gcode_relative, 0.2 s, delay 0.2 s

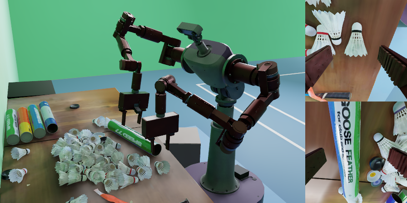R 605 -84 119, 18 2 -98, 98 8 18, 92. L 643 227 110, 0 -1 -100, -99 13 0, 66. Base. Camera 1462 1358 845, -53 -77 -34, -82 57 0

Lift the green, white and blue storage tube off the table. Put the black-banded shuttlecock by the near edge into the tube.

T1 G91 G1 X-3.3 Y-1.9 Z-31.3 A0.0 B0.0 C0.0 S82.5
T2 G91 G1 X0.1 Y-1.2 Z-30.9 A-0.5 B-0.1 C-0.9 S51.7
